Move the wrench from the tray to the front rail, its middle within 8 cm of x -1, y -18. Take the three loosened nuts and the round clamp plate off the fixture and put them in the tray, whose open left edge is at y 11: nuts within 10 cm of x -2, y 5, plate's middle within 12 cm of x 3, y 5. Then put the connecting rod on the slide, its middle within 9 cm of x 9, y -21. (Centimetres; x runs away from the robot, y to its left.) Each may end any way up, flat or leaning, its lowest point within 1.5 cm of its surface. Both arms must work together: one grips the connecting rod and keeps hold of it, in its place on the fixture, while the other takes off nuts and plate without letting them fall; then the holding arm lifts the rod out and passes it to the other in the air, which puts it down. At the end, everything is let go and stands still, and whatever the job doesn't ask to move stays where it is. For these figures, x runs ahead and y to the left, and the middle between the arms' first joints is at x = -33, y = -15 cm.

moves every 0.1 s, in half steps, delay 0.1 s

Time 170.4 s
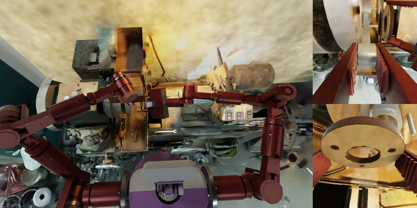C568 R481739347424561522484450585073e629680329 L469714338500600509600499505016e396623280

R502530456539466471490
R495528468541462475490
R495528472539460475490
R495528470539460475490
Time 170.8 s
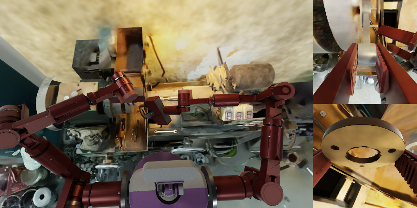C568 R482746337432570522451434557073e622672329 L469714338500600509600499505016e396623280

R493530470539462475490
R495530472539462475490
R491528476539460475490
R487528480539458475490
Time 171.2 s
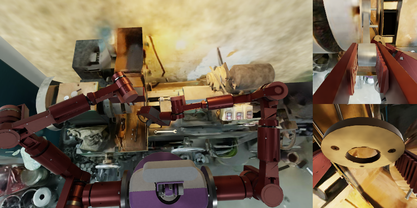C568 R481752332439575524427435518073e613667328 L469714338500600509600499505016e396623280

R482528487537454477490
R478528497533454479490e460502501
R478528501533454479490e460506501
R476528501533454479490
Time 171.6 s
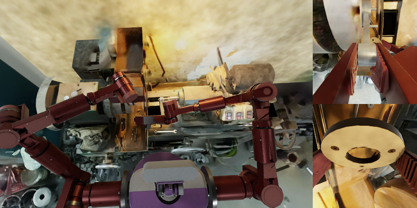C568 R477758330444578526418450473073e603664327 L469714338500600509600499505016e396623280

R474528501533454479490
R474526501533454479490
R470528511533452481490
R467530517531452481490e460526503
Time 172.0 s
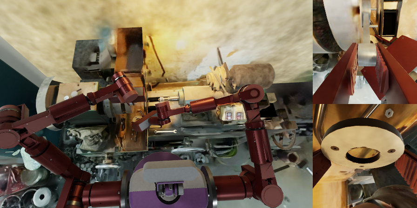C568 R471764331447581527429475434073e593665326 L469714338500600509600499505016e396623280

R459530535527460483490
R452528550524466487490
R457534541514478494490
R467542527506490496490e478562513
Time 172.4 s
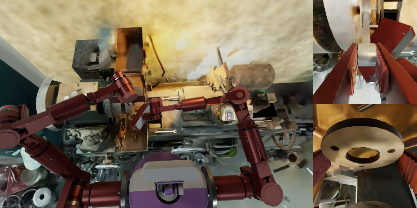C568 R462770340448581528450498413073e585672327 L469714338500600509600499505016e396623280

R478538515504496498490e486558512
R486534504
R492518500498498500514
R498504498498498500513
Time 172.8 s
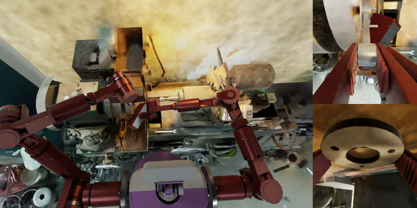C568 R458778342448581527454500411075e582681329 L469714338500600509600499505016e396623280

R500500500500500500507
hold
hold
hold
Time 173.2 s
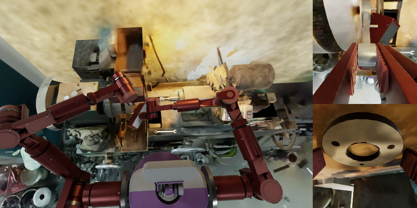C568 R458778342448581527454500411085e582681329 L469714338500600509600499505016e396623280

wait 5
R510482496
R520464489
R535458475494508502500
R545458462490518506500e546474504
R554460450482528511500e554480504
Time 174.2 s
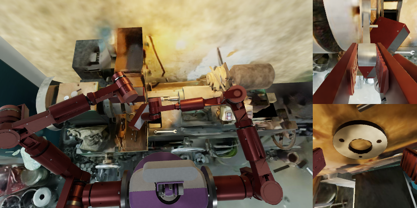C568 R463771338448581527450496414085e587676329 L469714338500600509600499505016e396623280

R560462442474536515500
R551462460469538517500
R539462481465538521500
R536462491465540523500
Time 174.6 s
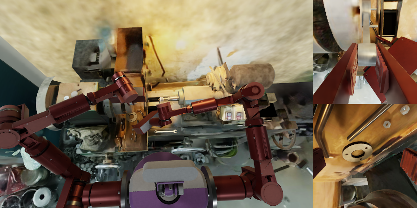C568 R474763328446581524430473434085e600673330 L469714338500600509600499505016e396623280

R534462495465540521500
R534460495463540521500
R534460495463540523500
R538456497461538521495 L518500501
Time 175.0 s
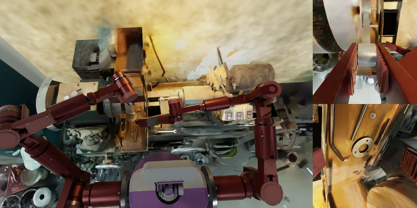C568 R481754327439577520421446470085e615675330 L469714338500600509600499505016e397623280

R542450501459536521495 L536500501
R546446502457534522491 L544500500
R550444508457532520492 L546500502
R550442508457530520491 L536496495500502488490
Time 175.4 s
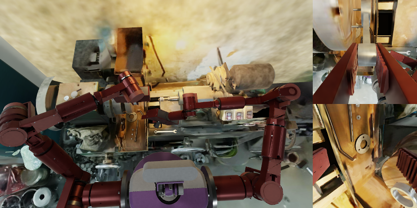C568 R490743326432572513429431511075e632678328 L476714338500600509600500505016e400623281

R550440508455530520492 L526490487499506478490e448518508
R550440508455530520490 L525480483499508464490e408532507
R550440510455532522492 L525476477498510452490
R548436512455528522491 L525468473498512446490
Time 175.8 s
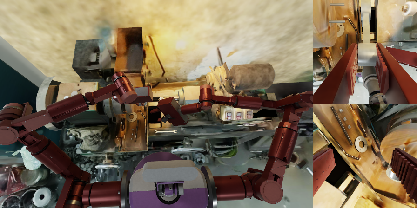C568 R501730327424564506447432551062e650682322 L482711335521598508598479500016e390628282

R549432518455524520493 L527468471496512442490
R543430527455520520493e555516464 L521472473496510448490
R539426533455516520494e545518470 L519476477498510456490
R529438529463512517495 L514482486499506470490e440574514
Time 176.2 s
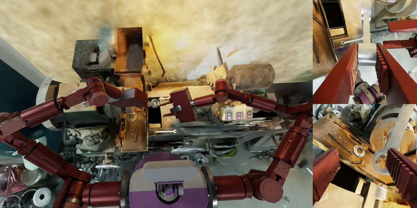C568 R510715331415553499467449579051e663686314 L488705329557582503582443492016e367642282

R519454523472510513500 L508488492497502480490e461562517
R496478514482506507500 L504496496498502490490
R476500507490502504500
R472508501
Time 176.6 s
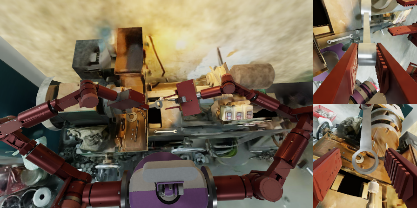C568 R512707335411545496476462589048e665689313 L490703327567574500574433491016e359653285

R472512499 Le496518512
R484508499 Le496518512
R496502498
hold
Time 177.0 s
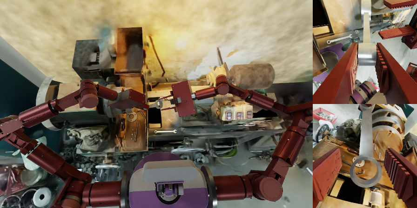C568 R507709335411545495476463590047e662690316 L490703327567574500573433491016e359654286

hold
hold
hold
hold
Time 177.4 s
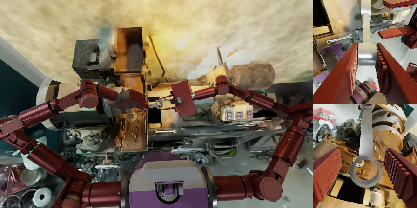C568 R507709335411545495476463590047e662690316 L490702327568574500573433491016e359654286

hold
hold
R480508503500502498490
R458512503500504496490
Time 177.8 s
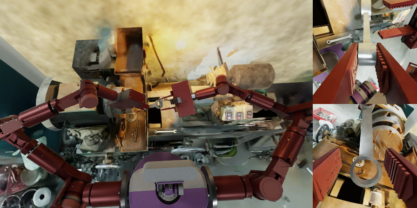C568 R507709335411545495477464590044e661690316 L490702327568574500573433491016e359655286

R460512499
R468514497
R484508499
hold
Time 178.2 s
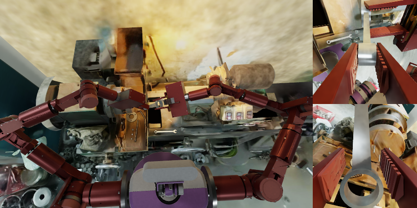C568 R499712335411546496477464590038e656688319 L490702327568574500573433491016e359655286

hold
hold
R500500500500500500462
R500500500500500500462
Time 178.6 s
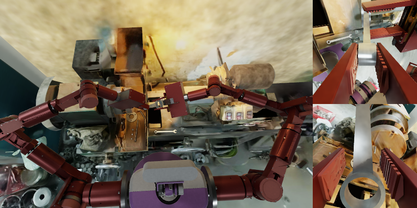C568 R499712335411546496477464590028e655688320 L490702327568574500573433491016e359655286

R500500500500500500482
R500500500500500500482
R500500500500500500482
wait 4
L500500500500500500523
L500500500500500500523
L500500500500500500512
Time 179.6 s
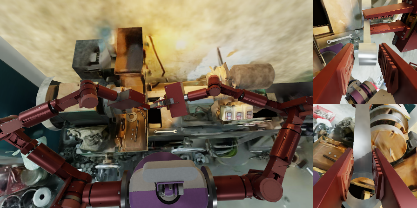C568 R499712335411546496477464590018e655688320 L490702327567574500574433491032e359655286

hold
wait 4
L484482501500500500506
L468464501500500500506
R500506498496510498490 L448448500502500500510
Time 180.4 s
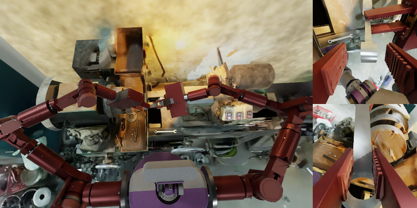C568 R499712335411546496477464590018e655686320 L488700328567574500574433491043e357655285

R498512498492520496490 L434440498502500500508
R500522496486532492490 L448452500500500500505e473522485
R500528492482542489490 L466470499e484522497
R500530492482546487490 L484486501
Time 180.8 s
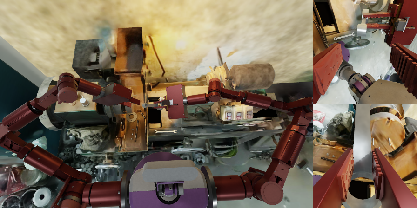C568 R499715336414550510496475597018e654674316 L477689327567574500574433490053e352657280

R500530492479550485490 L496496500
R498526490479552485490
R500534492477554485490e392362442 Le496516508
R500536490479554485490e386392448 Le496518510
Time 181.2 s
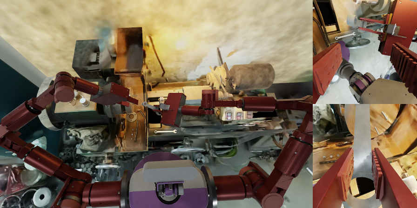C568 R499722334427562530533492594018e640645307 L475688327567574500574433491054e351658280

R500538490479550485490
R508546494477550485490
R512558494475552485490
R516568495477550485490
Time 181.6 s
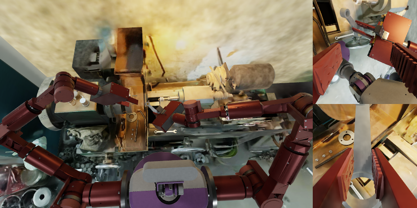C568 R501732332451576543568502574018e618630301 L475688327567574500574433491054e351660281

R520576495476550487490 Le498516510
R524580495476550487490 Le498518510
R526580497476548487490
R528584503478548487490
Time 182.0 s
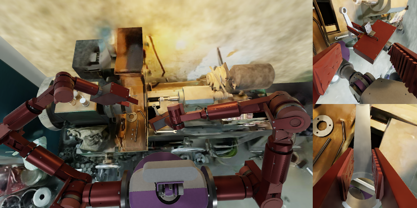C568 R506747332476587542591505541018e600631303 L475688327567574500574433490054e351662282

R532590509478548487490
R537588529482536491490
R543590541486524492490e500572562
R537578539492516496490e510570558
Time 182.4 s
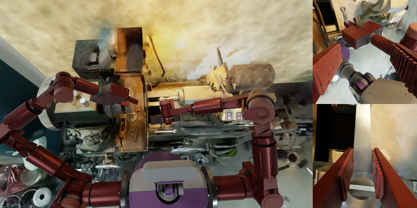C568 R513766336496594533599501511018e590640311 L475688327567574500574433490054e351662283

R525570531496510498490
R513550520 Le498514506
R504534510 Le498514508
R500518502498500500517e507524516
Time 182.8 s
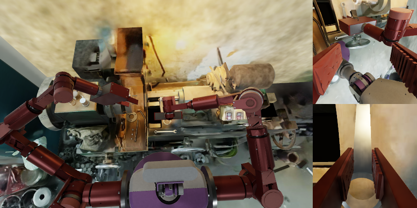C568 R518779342500595531600499504018e591650319 L475688327567574500574433491054e351663283

R498506500498500500517e508516512
R498500500500500500508
hold
hold
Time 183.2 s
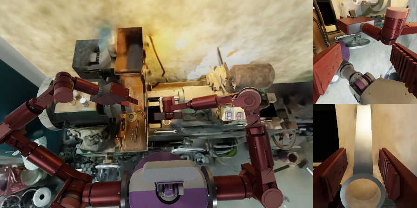C568 R518780342499595530600499504034e591653320 L475688327567574500574433490054e351664284

hold
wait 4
R500484494
R500468488
R497448480500500500507
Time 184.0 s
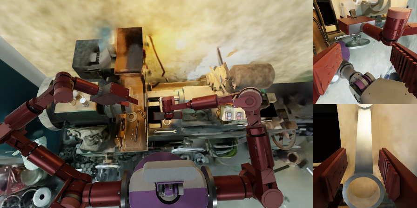C568 R518778342500595531600499504034e592652319 L475688327567574500574433490054e351664284

R493434472500500500507e522476487
R487434472e518480489
R485440471
R489458478
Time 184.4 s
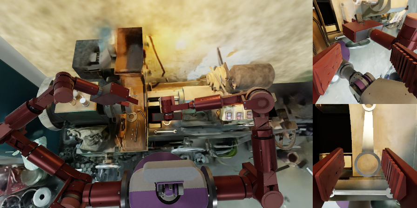C568 R516765336500595531600499504041e594647317 L475688327567574500574433491054e351664284

R494474488
R496488494
R498496498
hold
